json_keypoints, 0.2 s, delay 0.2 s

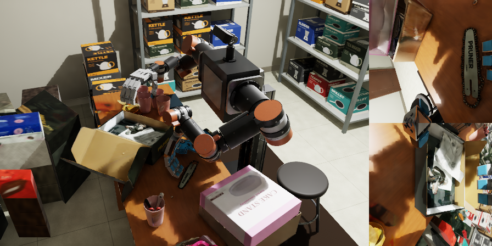R 393 -313 251, 5 15 -99, -98 -17 -7, 126, tips -101 -38 149, -153 -186 136, -124 -205 133, -97 -224 130. L 255 149 125, -69 60 -41, 60 16 -78, 141, tips -104 38 147, -158 206 126, -123 216 130, -93 232 128. Camera 786 1472 1305, -28 -78 -56, -94 34 0
{"right": {"points": [387.0, -330.3, 369.4, 464.7, -300.4, 256.2, 320.9, -324.7, 245.5], "thumb": [-101.0, -37.6, 148.6], "index": [-152.9, -186.3, 135.9], "middle": [-124.5, -204.7, 133.5], "ring": [-96.8, -224.1, 130.2]}, "left": {"points": [337.4, 76.9, 174.5, 303.5, 161.7, 62.4, 206.2, 136.1, 188.4], "thumb": [-104.4, 37.9, 146.6], "index": [-158.1, 206.4, 126.0], "middle": [-123.3, 215.9, 129.7], "ring": [-93.2, 232.2, 128.1]}}

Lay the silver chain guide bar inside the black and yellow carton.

{"right": {"points": [386.8, -330.1, 369.4, 465.6, -300.4, 256.3, 319.9, -325.0, 245.4], "thumb": [-101.6, -37.1, 148.7], "index": [-152.3, -185.5, 136.3], "ring": [-96.6, -223.9, 130.3]}, "left": {"points": [341.8, 72.7, 169.3, 304.5, 160.6, 60.5, 211.0, 131.3, 189.6], "index": [-158.1, 206.5, 125.9], "middle": [-123.3, 215.8, 129.8], "ring": [-93.1, 232.0, 128.2]}}
